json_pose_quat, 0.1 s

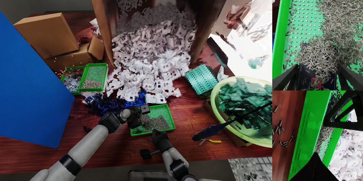R 393 67 43, 76 32 -56, 45 37 81, 0. L 464 138 23, 15 -56 -82, -97 -25 -1, 62. Camera 247 144 629, 56 4 -82, 3 -100 -2
{"right": {"position": [0.393, 0.067, 0.043], "rotation": [0.290, 0.429, 0.774, 0.366], "gripper": 0.000}, "left": {"position": [0.464, 0.138, 0.023], "rotation": [0.181, 0.751, -0.586, 0.244], "gripper": 0.062}}

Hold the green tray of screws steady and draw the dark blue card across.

{"right": {"position": [0.393, 0.064, 0.042], "rotation": [0.289, 0.429, 0.777, 0.360]}, "left": {"position": [0.463, 0.139, 0.024], "rotation": [0.183, 0.753, -0.586, 0.238], "gripper": 0.059}}
